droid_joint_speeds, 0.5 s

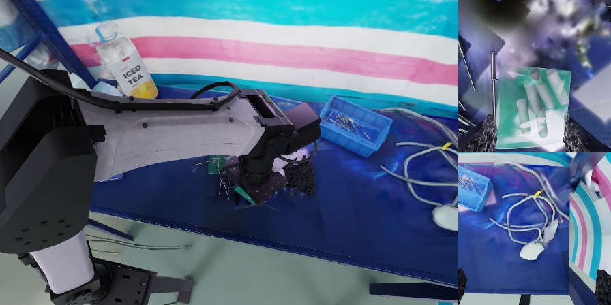R joints -14 78 98 -85 -7 -12, 276 -353 310, 45 2 -90, -1 -100 -2, 94. L joints -49 117 82 -59 -1 -13, 238 46 28, -4 7 -100, -59 -81 -4, 49. Camera 56 4 566, 43 18 -89, 21 -97 -10

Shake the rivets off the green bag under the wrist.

[0.00, 0.00, 0.00, 0.00, 0.00, 0.00, 0.00, 0.01, 0.00, -0.12, 0.10, 0.00, -0.01, 0.50]
